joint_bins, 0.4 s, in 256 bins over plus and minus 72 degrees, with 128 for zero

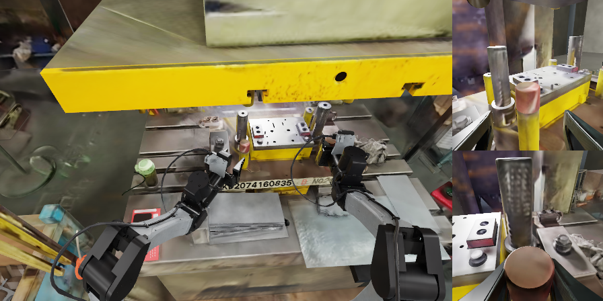R joints -9 97 61 28 0 0, 518 -389 251, 98 -15 -15, -15 -99 0, 37. L joints -37 115 71 49 0 1, 471 -45 261, 79 -60 10, -60 -80 -2, 64. Camera -47 9 870, 67 -4 -74, -7 -100 -1

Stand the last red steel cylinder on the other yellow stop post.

128 129 127 125 128 128 0 128 128 128 128 128 128 166
